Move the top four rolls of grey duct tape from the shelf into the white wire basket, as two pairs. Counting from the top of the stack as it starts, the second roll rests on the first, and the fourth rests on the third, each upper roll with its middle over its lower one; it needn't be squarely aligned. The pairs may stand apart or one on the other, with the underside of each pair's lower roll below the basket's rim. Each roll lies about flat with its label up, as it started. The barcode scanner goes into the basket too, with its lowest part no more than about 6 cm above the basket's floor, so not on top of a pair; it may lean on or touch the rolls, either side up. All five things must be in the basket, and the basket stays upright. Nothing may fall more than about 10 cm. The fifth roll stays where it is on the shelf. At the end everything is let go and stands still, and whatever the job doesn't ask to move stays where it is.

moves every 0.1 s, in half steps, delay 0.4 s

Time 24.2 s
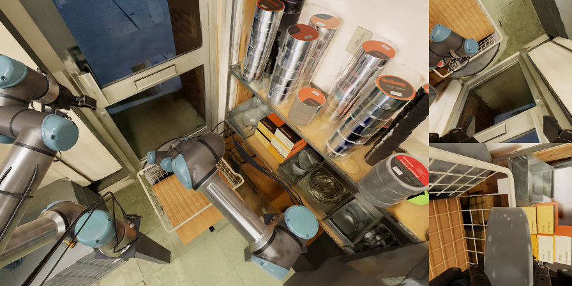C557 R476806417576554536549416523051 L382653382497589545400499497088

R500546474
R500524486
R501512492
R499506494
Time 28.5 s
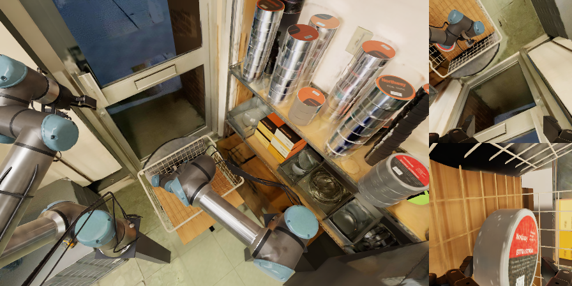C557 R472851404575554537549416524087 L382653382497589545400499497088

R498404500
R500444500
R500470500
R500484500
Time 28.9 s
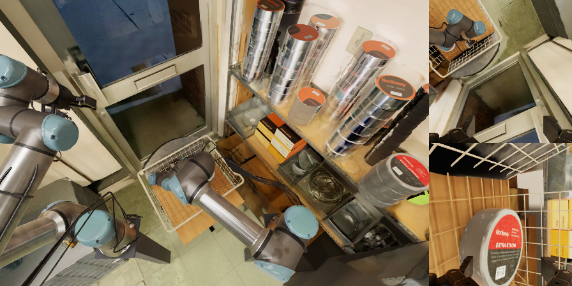C557 R471839403576554537548416525087 L382653382497589545400499497088

R500490500
R498494500
hold
hold
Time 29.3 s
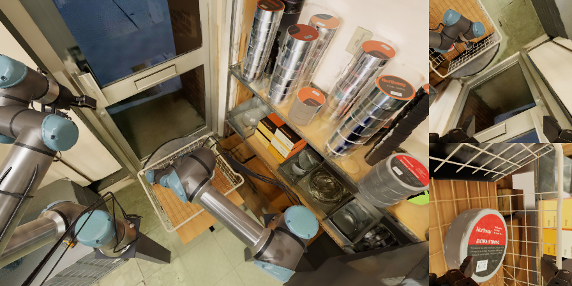C557 R471830403576554537548416525087 L382653382497589545400499497088

hold
hold
hold
R532466507499502504460
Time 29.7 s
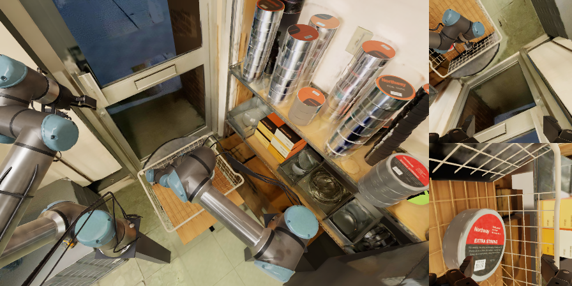C557 R471829403576554537549416524087 L382653382497589545400499497088

R561428512499502506460
R594394515497504509460
R614370514497504509490
R595394509497504507460
R602390501497504507460
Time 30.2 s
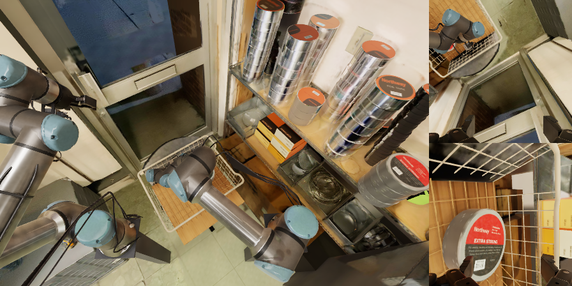C557 R471828403575555536549416524087 L382653382497589545400499497088

R607386497497504507460
R620376490497506509460
R632368486497506509464
R603396487497504509478
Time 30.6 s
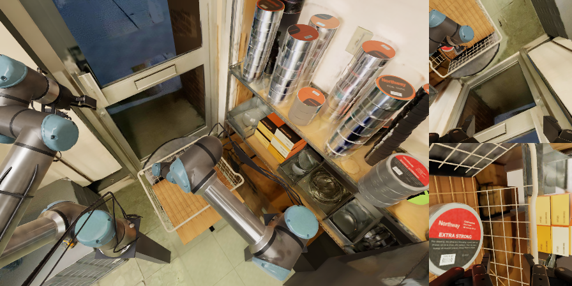C557 R482815405574558535552418524047 L382653382497589545400499497088

R607396482497504509491
R612392479497504509493
R623382474497506509500
R635374468497506509500
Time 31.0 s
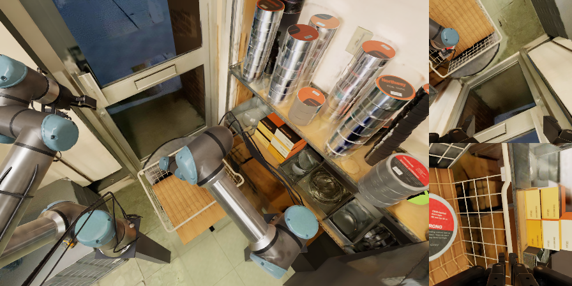C557 R496801404573560533555420524007 L382653382497589545400499497088

R607402472497506507500
R611400470497506507500
R614398465497506507500
R625388461497506507500
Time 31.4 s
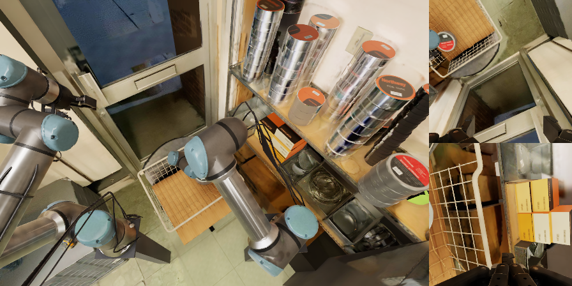C557 R509787402571563531559423524000 L382653382497589545400499497088

R635380455497506509500
R608406464499504506500
R611406459497504507500
R614404457497506507500
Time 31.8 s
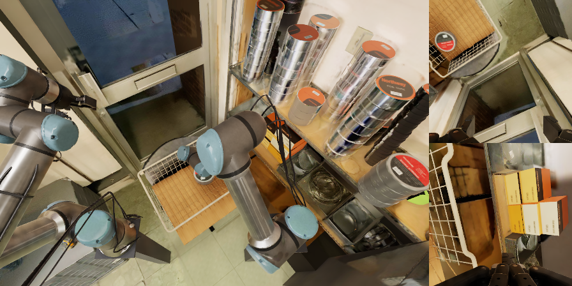C557 R522775398570566528561425523000 L382653382497589545400499497088

R626394453497506509500
R637384447497508509500
R607410458499506506500
R610410455499506506500
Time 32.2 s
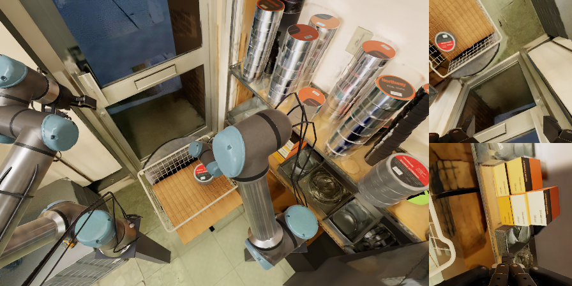C557 R536762394568568526564427523000 L382653382497589545400499497088

R614408453497506507500
R627398447497506507500
R638390441497506509500
R610416451497506507500
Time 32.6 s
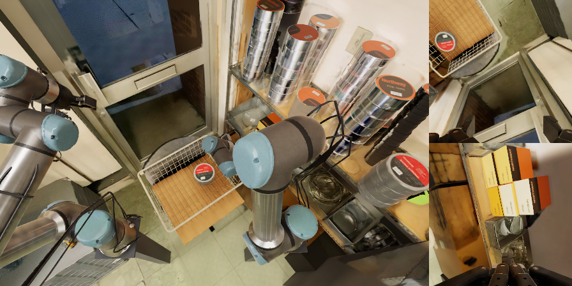C557 R551749388567571524567429522000 L382653382497589545400499497088

R611414449497506507500
R615412447497506507500
R628402440497506507500
R637394435497508507500
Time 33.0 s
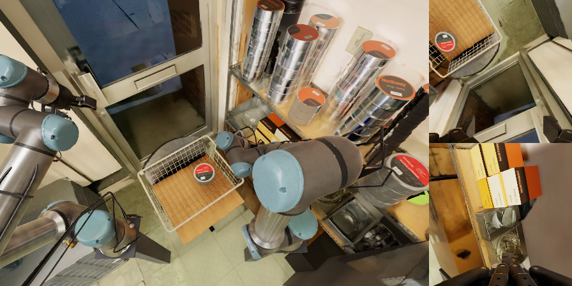C557 R565737383565573521570431520000 L382653382497589545400499497088

R609418448497506505500
R611418445497506505500
R614414445497506507500
R628406438497506507500
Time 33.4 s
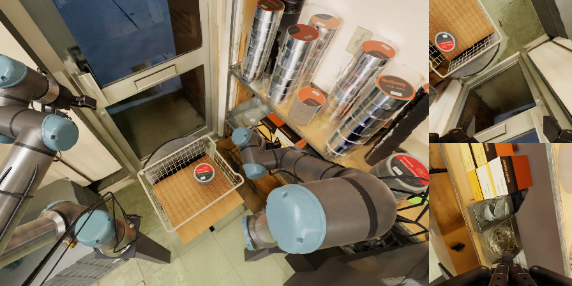C557 R579725377563575519572434519000 L382653382497589545400499497088

R639398434497508507500
R609420448499506504500
R611418445499506504500
R616414444499506504500
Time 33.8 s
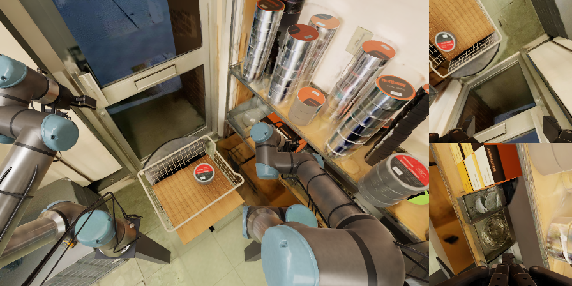C557 R594714371562577517575436518000 L382653382497589545400499497088

R628406438499508506500
R641398434497508507500
R609420448499506506500
R613418447499506504500
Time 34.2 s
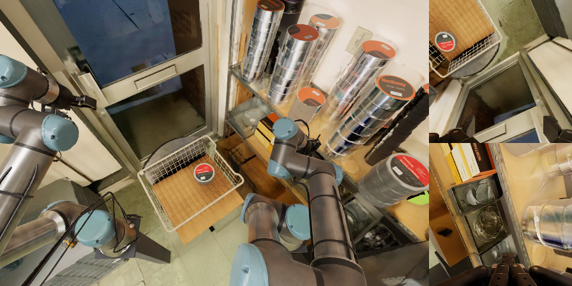C557 R608703364560578514577438516000 L382653382497589545400499497088

R618414444499506504500
R632406440499508506500
R643400434497508507500
R613422447499508504500
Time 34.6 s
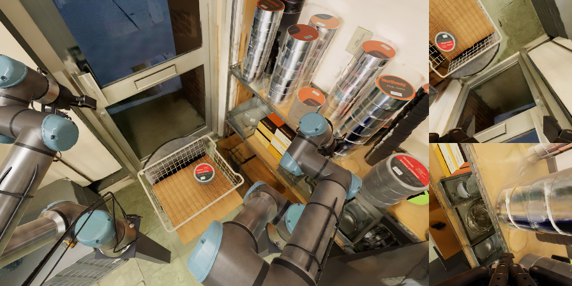C557 R624692357559580512579440514000 L382653382497589545400499497088

R617420446499508504500
R621420446499508506500
R634412441499508506500
R648404437497508509500
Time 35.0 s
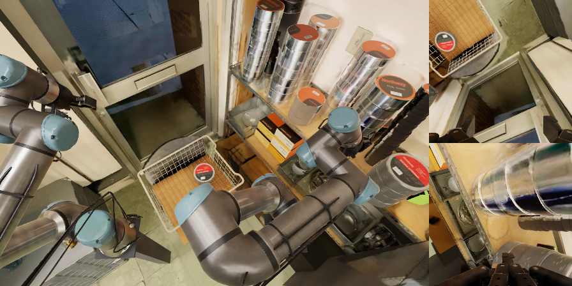C557 R641680350557582509581442512000 L382653382497589545400499497088

R615426450499506506500
R621424448499508506500
R625422447499508506500
R599438459499506504500
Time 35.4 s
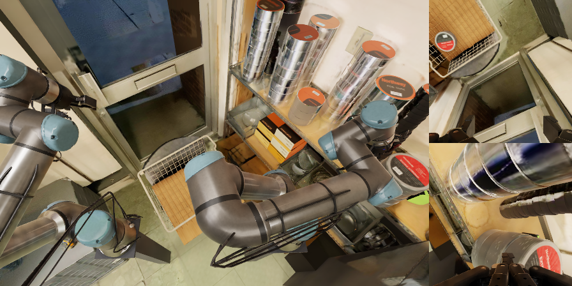C557 R653671344555583507582444510000 L382653382497589545400499497088

R572456470499504504500
R542476483
R523490490
R511496494
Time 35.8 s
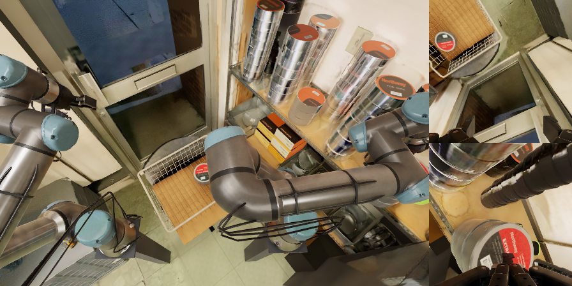C557 R668662338554584505584446507000 L382653382497589545400499497088

R506500497
hold
hold
hold
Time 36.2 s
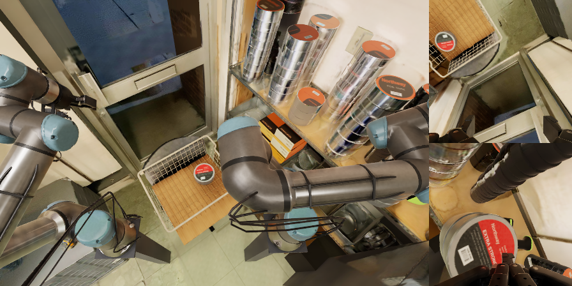C557 R675657336553585504585447506000 L382653382497589545400499497088

hold
hold
R508508499
R520514497
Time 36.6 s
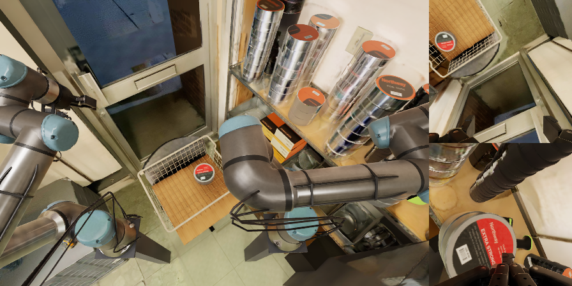C557 R675657335552585504585448506000 L382653382497589545400499497088

R530520495500498498500
R536524494
R539526493500496500500
R541526493
R536522494
R536522496500496500500
R536522496
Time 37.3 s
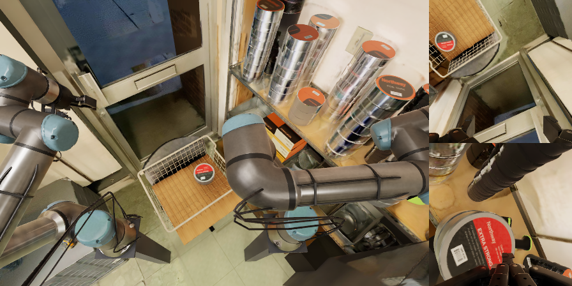C557 R678659335553585504585447507000 L382653382497589545400499497088

R538524496
R539526493500496500500
R541526493
R543528493500496500500
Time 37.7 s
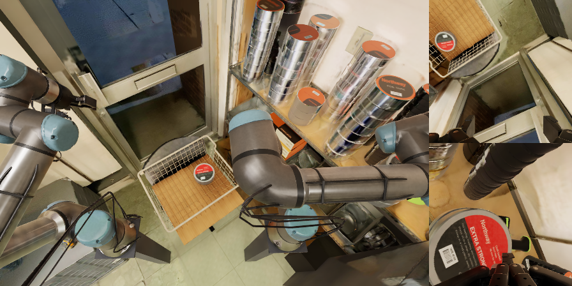C557 R683662334552585505585447508000 L382653382497589545400499497088

R537524494
R536524494
R536524494500496498500
R538524496
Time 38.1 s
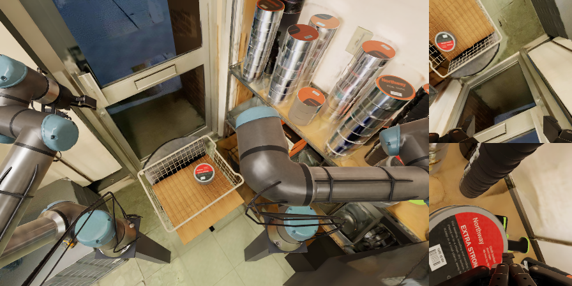C557 R687665333552585506585447509000 L382653382497589545400499497088

R540526495
R542526495500496500500
R541526493
R536522494
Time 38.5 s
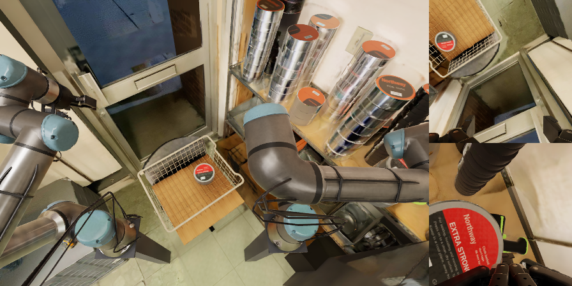C557 R692668333552585506584447510000 L382653382497589545400499497088

R532526495
R530530495
R528534497
R526540498
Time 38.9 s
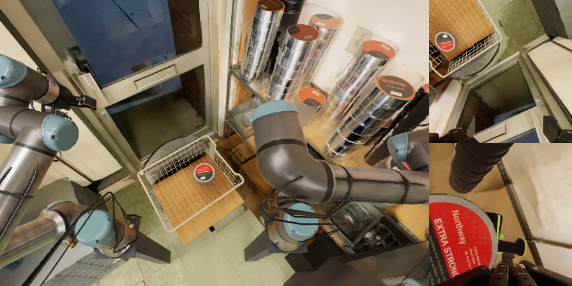C557 R697671332552585507584447512000 L382653382497589545400499497088

R524542498
R522538498
R504528499
R486518500
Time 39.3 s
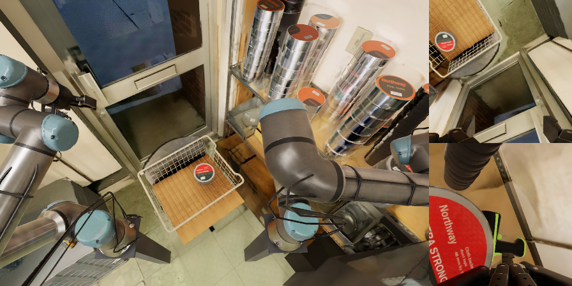C557 R700674331552585507584447512000 L382653382497589545400499497088

R470510503
R460504503
R454502504
R460502505
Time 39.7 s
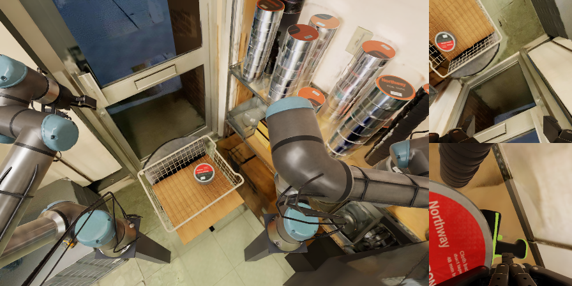C557 R702679331552585507584447512000 L382653382497589545400499497088

R458502505
R458502505
R454502506
R450502506
